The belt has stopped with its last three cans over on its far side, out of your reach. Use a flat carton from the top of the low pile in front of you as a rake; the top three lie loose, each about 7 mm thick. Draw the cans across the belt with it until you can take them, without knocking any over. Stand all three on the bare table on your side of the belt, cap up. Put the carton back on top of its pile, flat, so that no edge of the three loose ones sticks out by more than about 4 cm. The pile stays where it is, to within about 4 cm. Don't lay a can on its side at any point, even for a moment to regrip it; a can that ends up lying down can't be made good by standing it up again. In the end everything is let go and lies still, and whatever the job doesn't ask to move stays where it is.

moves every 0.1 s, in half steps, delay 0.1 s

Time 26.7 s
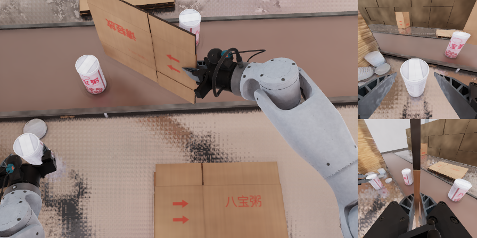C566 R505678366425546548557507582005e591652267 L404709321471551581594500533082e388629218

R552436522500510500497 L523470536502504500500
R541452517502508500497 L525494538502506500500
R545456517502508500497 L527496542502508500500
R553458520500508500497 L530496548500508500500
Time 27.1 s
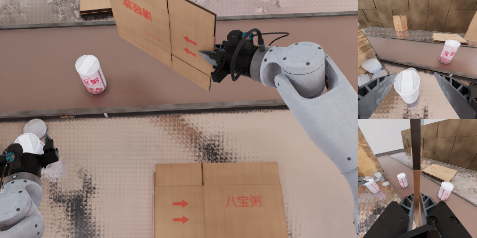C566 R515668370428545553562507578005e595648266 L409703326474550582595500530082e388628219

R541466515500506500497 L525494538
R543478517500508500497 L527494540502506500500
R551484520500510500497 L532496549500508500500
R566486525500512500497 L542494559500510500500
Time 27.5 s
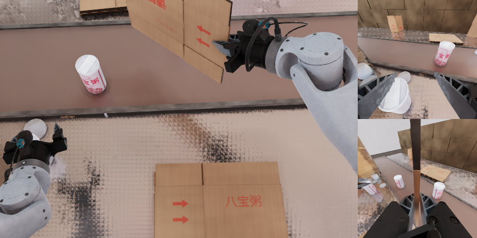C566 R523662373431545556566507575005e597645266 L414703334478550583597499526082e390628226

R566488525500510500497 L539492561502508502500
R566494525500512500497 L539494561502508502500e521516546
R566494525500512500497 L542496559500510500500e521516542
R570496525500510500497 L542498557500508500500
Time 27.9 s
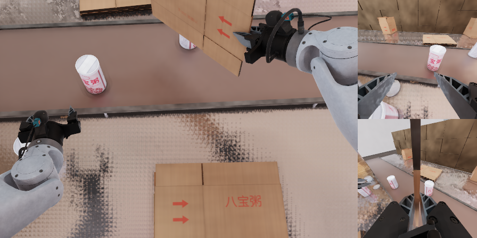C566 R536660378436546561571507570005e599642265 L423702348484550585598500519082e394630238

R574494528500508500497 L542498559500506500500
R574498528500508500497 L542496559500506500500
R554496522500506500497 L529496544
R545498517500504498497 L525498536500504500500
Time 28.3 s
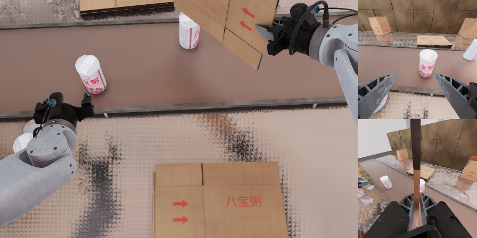C566 R548660383438545564574508567005e599640265 L430702358486550586599500516082e399632245

R537496515502504500497 L523498534
R535498515 L520498532
R529498512500504500497 L518498525500502500500
R523498510 L515500519
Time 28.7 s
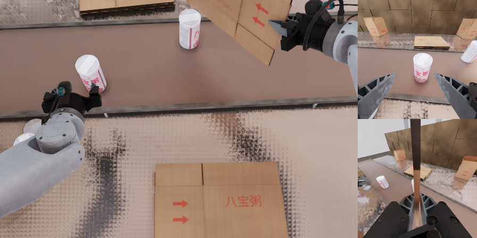C566 R557660386440545566576507564005e599639266 L435701365488550586599499514082e403632251

R515498507 L511500515
R515500507 L509500513500502500500
R515498507 L509500513
R514498505 L507500513
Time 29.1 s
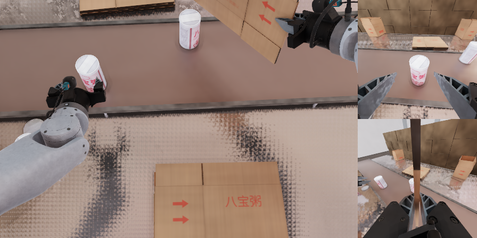C566 R560659387440545566576507564005e598637267 L436701368489550586599499513082e405633253

R514498505500502500497 L509500513500502502500
R510500505 L507502509
R504500502 L504502502
hold
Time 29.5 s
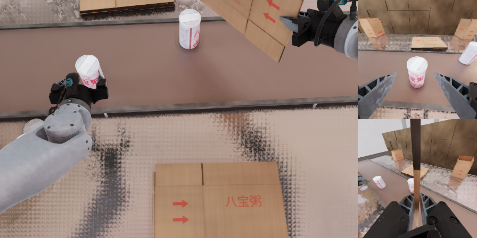C566 R562659388441545567577507564004e598637268 L438701370489550586599500512082e407633255

hold
hold
R500518500 L496520522
R500536500 L495538546
R500538498 L495532538
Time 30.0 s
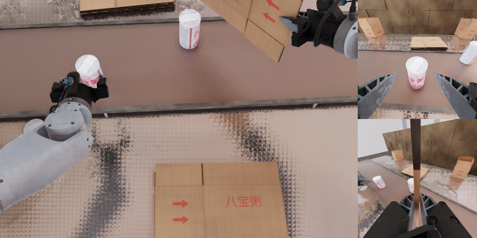C566 R561661388441545567577506564004e597637268 L437703373490550586599500512082e408634256

R500550498 L495534536
R500564500 L495542546
R502582500 L494550548
R500582498 L495546546
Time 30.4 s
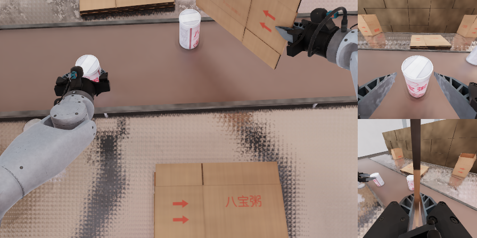C566 R562670388441545567577506564004e596641268 L436711381490550586599500512082e416640262

R498582498 L496530530498500500464
R498582498 L499516514498500500464
R494574494 L500502506500500500476
R489566489 L498500500500498500484
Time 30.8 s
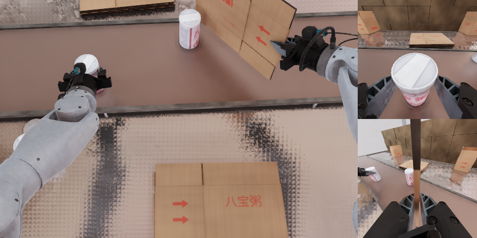C566 R561687388441545567577506564004e593646268 L436716387490550586599500511062e423644265

R481542485 L498490500500498500484
R476524478498498500497 L498478500500500500484
R477508482498488500497 L499460490
R487506491498482500497 L495444482
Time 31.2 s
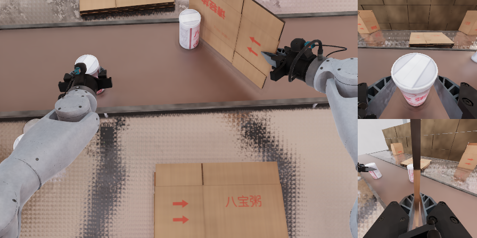C566 R557692385439545565575507565005e592649267 L437715385490551585599500512062e422643265

R481500493500482500497 L497458460
R471496488500484500497 L498476442
R471498482500484500497 L499490430e443494454
R473500482500484500497 L499488432e447498452
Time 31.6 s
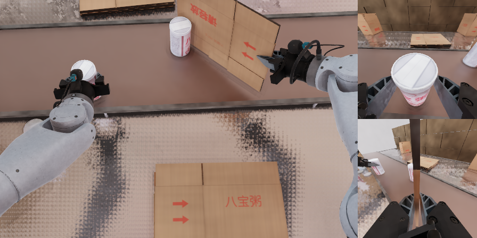C566 R554692383432546557567507574005e588647271 L437710375490551585599501512062e412638259

R473500480500486500497 L499492432
R472500478500486500497 L499494432
R474502476500484502497 L499498432
R478504476498486500497 L499502432
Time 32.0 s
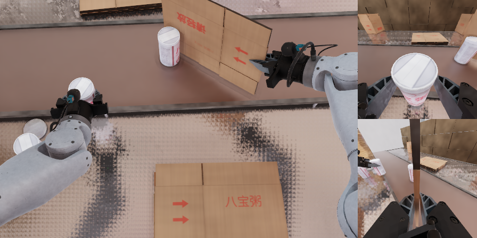C566 R548692378425545549557507582005e587647271 L437709359490551586599500512062e403637249

R476502476498488500497 L501506430
R476500470500486500497 L499508430
R478504466500486500497 L500528442
R478504466500488500497 L499544456
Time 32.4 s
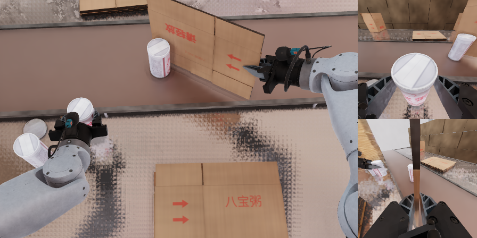C566 R543692374422545543551507586005e588647271 L437712347490550586599500512062e398637243

R479504462498490500497 L500544476
R479506458498492500497 L498534494e504524498
R485504463498498500497 L500518504e504518500
R490502469498504500497 L500510504
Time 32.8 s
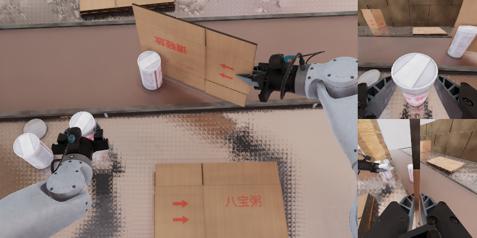C566 R538692366419546538545507589005e594649266 L437721342490551585599501512062e399641242

R501488482500510500497 L502502506502500498522
R507476488502514500497 L502502502502500500522
R517454491512506497497 L500498496500500500516
R523440486523496492497 L501494492
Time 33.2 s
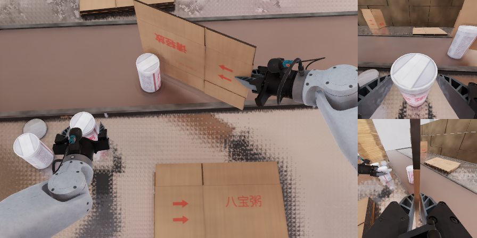C566 R538688364422545543551505586005e601649260 L437721343490550586599500512081e399641242

R525438492523496492497 L499494490
R527424492527494490497 L500466480
R531410488533492486497 L501442466
R532422476531494486497 L500424474
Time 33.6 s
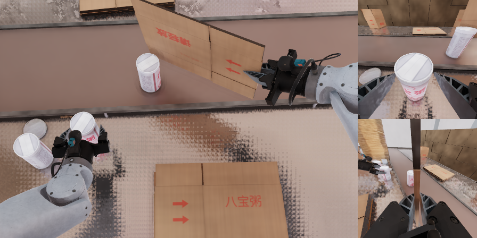C566 R542672361423542548545482588005e609644254 L438716338490551586599500512082e396639239

R531448464527494488497 L499422484
R527470462523494490497 L499428492
R526496452525496488497 L498458496
R523514440531494484497 L498484500
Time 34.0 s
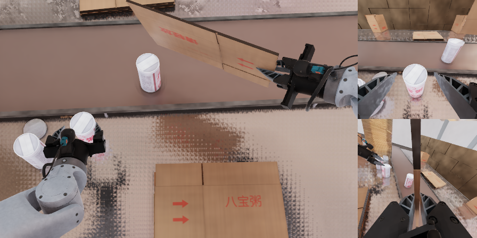C566 R547663354424537553539462584005e616640245 L438704336490550586599500511082e393634234

R523528430531492482497 L498496500
R523528432529494482497
R523530430529494482497
R521528429531492484497
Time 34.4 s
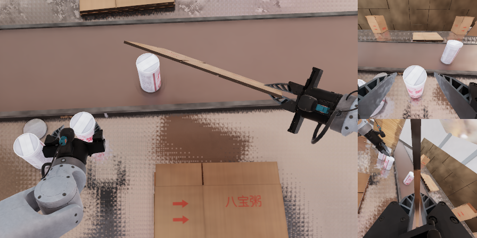C566 R549666343424533557530440574005e622636233 L438704335490550586599500511082e393634234

R523530430529492484497 L515498515500502500500
R521528429529494482497 L532498530500506500500
R521526429529494482497 L545494542502510500500
R519526429529492484497 L545494542502512500500
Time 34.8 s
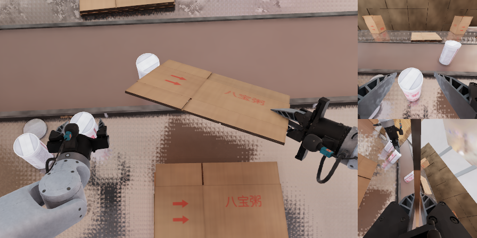C566 R553670329425527560518421558005e626628222 L442703339492551586600500509082e394634237

R519532433529490484497 L543496539500510500500e518516529
R517536433529486486497 L543496539500510500500e520516530
R513542437525482488497 L545500538500510498500
R511548441523480488497 L543500537500510500500
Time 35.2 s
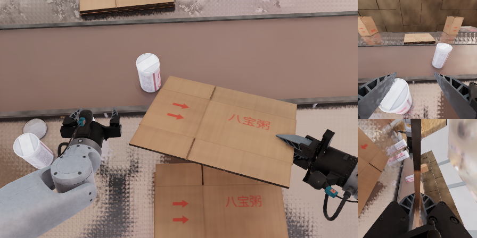C566 R555676316421521558503408539005e627622216 L450702347499550586600500502082e398637243

R512548447523478488497 L545496540500510500500
R510548447523478488497 L545494540502510500500
R508550446521482492497 L551494544502508500500
R506552444515486493497 L554496548500506500500
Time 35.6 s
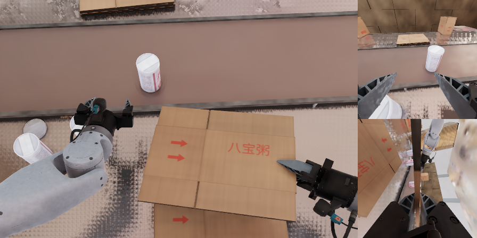C566 R557686303413518547489402518005e627622216 L460702355504550586600500495082e404638251

R508550446513488493497 L558494551500506498500
R505536462508490495497 L543496537
R504530468506492496497 L536496531500504500500
R504526470508494497497 L532498529
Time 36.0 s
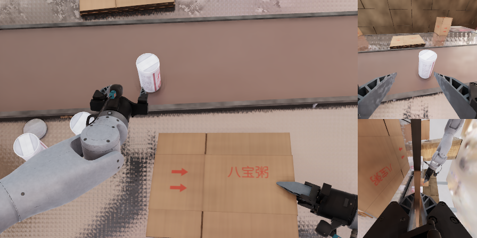C566 R557693294411519541483402509004e627623216 L469702363507551586600500492082e411639258

R504528470508494497497 L530494526502504500500
R504522476506494498497 L527498520
R501516482504496498497 L521498518
R501514486504498498497 L519498513500504500500
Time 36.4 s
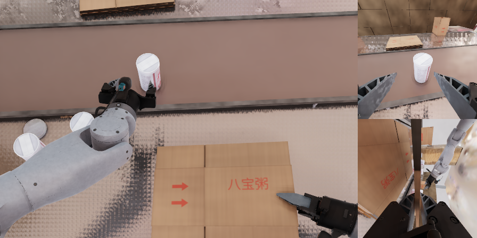C566 R558697290409519538481402504004e627624217 L473701367508550586600500491082e415640261

R501512486504498498497 L515498511
R503512486502496498497 L511498511e510510505
R503510488 L515498511e512510505
R501510488502498500497 L515502509
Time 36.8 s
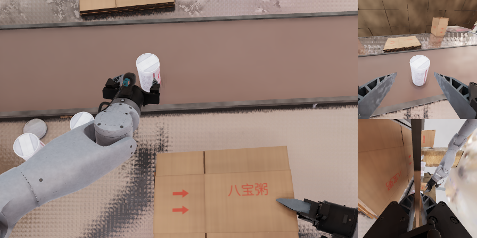C566 R558700287409519536480402501004e627625217 L476701370509550586599500489082e417640262

R501508490 L512502507
R500504496 L506502502
hold
hold
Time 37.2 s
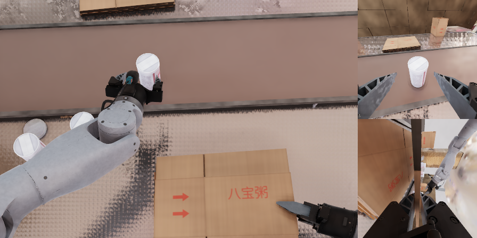C566 R558701286409519536480402500004e627625217 L477701371510550586599500489082e419641263

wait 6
R500504500 L506518523
R500508500 L510536547500502500500
R500508500 L509532541
R500508498 L503536538
R500512498 L504544546
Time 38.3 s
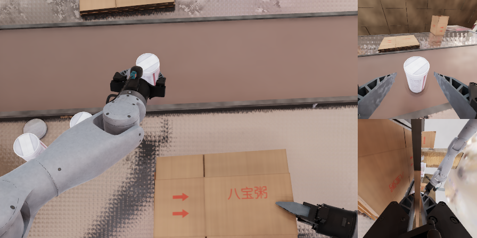C566 R558702286409519536480402500004e627626218 L479706378511550586599500488082e426644266

R502516498 L504552546
R500516500 L505548544
R500514500 L502530528500500500464
R500512500 L501516514500500500464
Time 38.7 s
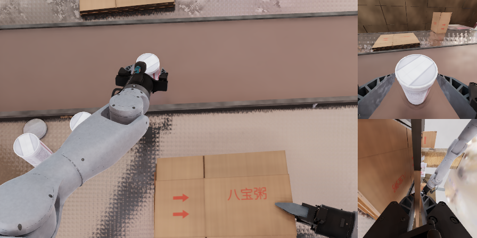C566 R558704286409519536480402500004e627628219 L480716387511550586599499487070e437649270

R500512500 L498504506500498502476
R500512498 L498502502500498502484
R500508498500500500537 L498490498500500500484
R500504500500500500537 L498480498500500500484
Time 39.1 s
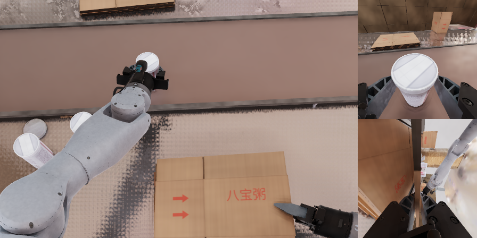C566 R558706286409519536480402500009e626629219 L480716388511550586599500488063e439649270

R500502500500500498526 L495462490
R502502500500500496506 L493444483
R502504498501500490500 L488454467
R502506500501500486500 L486474453
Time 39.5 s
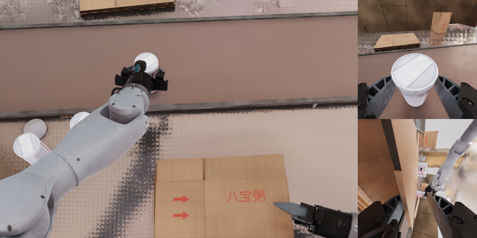C566 R558707286409520536478402500040e626629219 L480711384510551585599500488063e432646269

R500506502501498484500 L486488445
R500508502501498482500 L486490445
R500506502501500482500 L486492443e450506466
R500506502501500482500 L486494443e453508464
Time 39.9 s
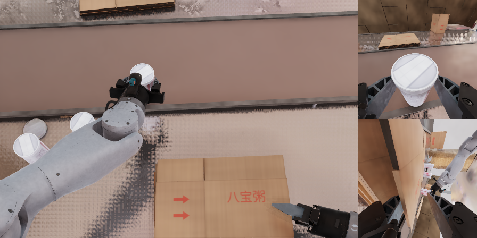C566 R558709286412531535467406500040e627626218 L477709373510551585599500488063e422645264

R502506502501500482500 L486496443
R502506502501500482500 L488496443
R502506502501500482500 L486500443
R500508502501500482500 L486504443
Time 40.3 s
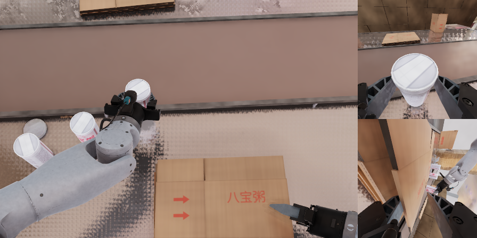C566 R558712286417543536454411500040e627623216 L475710359511551585599500488063e413646257

R500510502501500482500 L486504443
R500510500501500482500 L486504443
R500510502501500484500 L490524451
R500510502501500484500 L489544459
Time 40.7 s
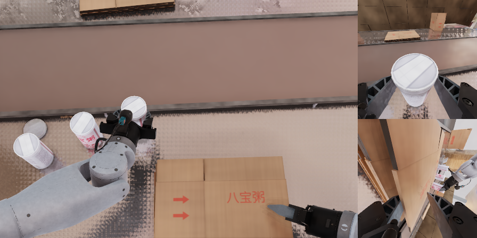C566 R558714285423553536444417500040e627621215 L473713348511550586599500488063e408647252

R500510502501500482500 L494546475
R500510502501498484500 L497534492
R514508501503498488500 L500516504e504518496
R530506502501500490500 L502510504e502514494
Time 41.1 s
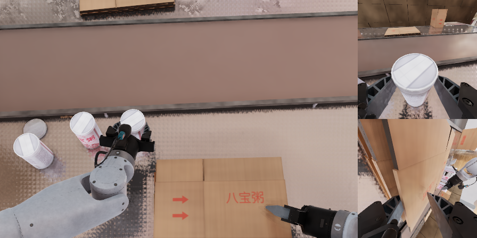C566 R558717286428559536436423499040e627620215 L472720344510551585599500488063e408649250

R552502502500502494500 L500502504502500500521
R568498503 L500502500500500500521
R570484503 L498498494500500500516
R560470501 L499494488
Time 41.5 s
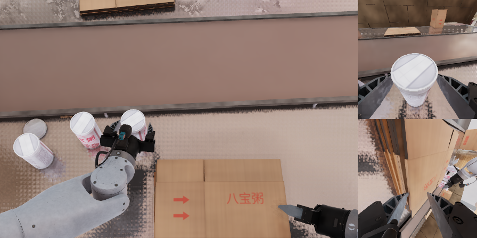C566 R568716286429561536434424498040e627618213 L472721345511550586599500488081e408650249

R544452503500500496540 L494466473
R534444503500500496540 L493442463
R522436504502500498529 L494414471
R518434503502502498510 L495400482
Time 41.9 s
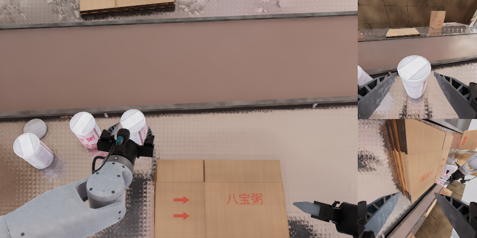C566 R576705286430562536434425499080e626610208 L471712338511551585599500488082e403646246

R516432503 L494402479
R516432501 L492414469
R512458501 L496450480
R506484502 L498478496
